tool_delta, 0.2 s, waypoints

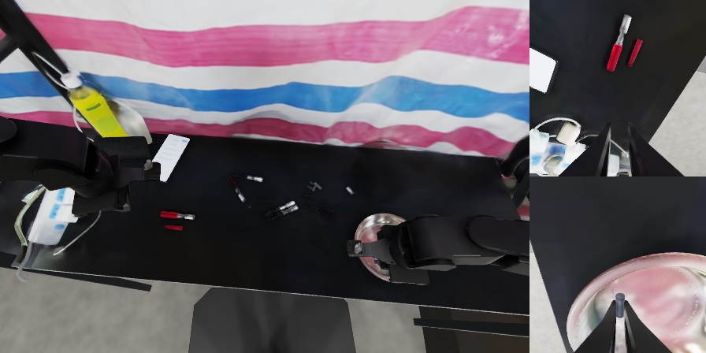R 255 533 93, -1 100 1, 8 0 100, 7. L -281 435 186, 0 100 0, 24 0 -97, 17. Base. Camera 556, 0 87 50, 100 0 0

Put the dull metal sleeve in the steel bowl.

R500500502500500500493 L500500500500500500501 B500500500
